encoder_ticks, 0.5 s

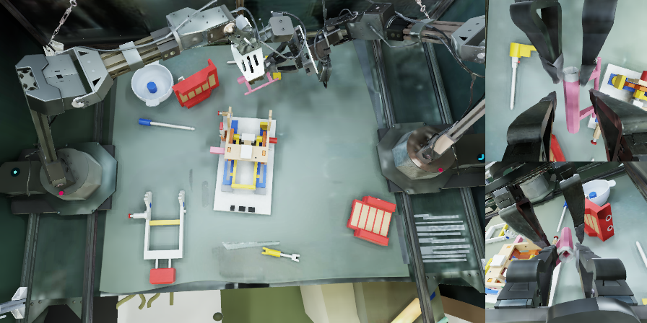R joints -54 9 29 84 56 81, 233 -67 162, -20 89 -42, 93 4 -35, 18. L joints 26 27 -21 -5 62 15, 225 -41 155, 8 -37 -93, -98 -20 0, 37. Camera -204 20 861, 26 -1 -97, -6 -100 -1
1432,2154,2379,3002,2681,2974,18,2340,2351,1810,1990,2758,2215,37

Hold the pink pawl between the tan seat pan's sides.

1429,2164,2365,2994,2679,2280,0,2346,2282,1958,1942,2586,2254,38
